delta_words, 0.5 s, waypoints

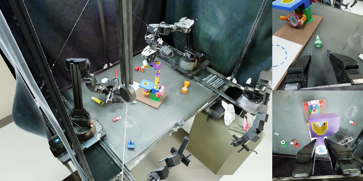R 84 717 948, 2 100 -3, -61 -1 -80, 18. L -90 981 901, 90 42 -9, -10 0 -100, 38. Camera 1017, 0 71 71, 100 0 0

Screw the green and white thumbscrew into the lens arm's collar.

R right 6 down 10 away 6 tipaway 1 ccw 3 close 18 L right 0 open 1
